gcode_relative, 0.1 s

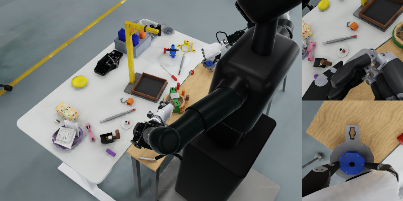R 322 -358 54, 0 0 -100, 73 69 0, 43, tips -15 113 193, -15 181 201, -26 128 150, -48 134 143, -69 139 137. L 283 233 190, 68 -10 -72, -45 -84 -31, 33, tips 57 128 192, 60 184 201, 60 135 146, 80 139 136, 101 145 128. Camera -145 775 1143, 40 -48 -78, -77 -64 0

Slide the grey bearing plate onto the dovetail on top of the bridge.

T1 G91 G1 X1.0 Y18.5 Z15.6 A0.1 B0.0 C0.1 S0.0
T2 G91 G1 X0.0 Y0.0 Z0.0 A0.0 B0.0 C0.0 S37.2
